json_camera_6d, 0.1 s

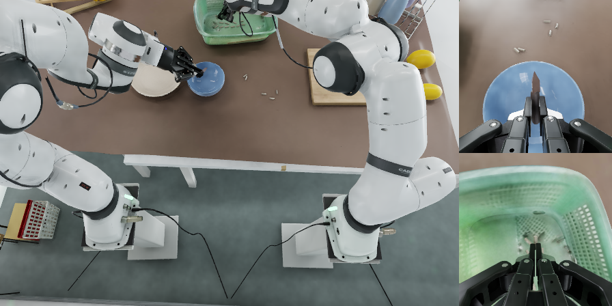R -31 -524 1138, -49 11 86, 12 -97 19, 4. L -105 -271 1007, 76 21 61, 4 93 -37, 11. Camera 923, 0 -37 -93
{"right": {"position": [-0.031, -0.524, 1.138], "rotation": [-0.862, -0.195, -0.468, 0.115, -0.974, 0.194], "gripper": 0.004}, "left": {"position": [-0.105, -0.271, 1.007], "rotation": [0.645, -0.311, -0.699, 0.043, 0.927, -0.373], "gripper": 0.011}}

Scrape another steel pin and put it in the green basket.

{"right": {"position": [-0.033, -0.524, 1.159], "rotation": [-0.885, -0.189, -0.426, 0.134, -0.979, 0.156], "gripper": 0.000}, "left": {"position": [-0.104, -0.272, 1.006], "rotation": [0.645, -0.310, -0.699, 0.044, 0.927, -0.372], "gripper": 0.000}}
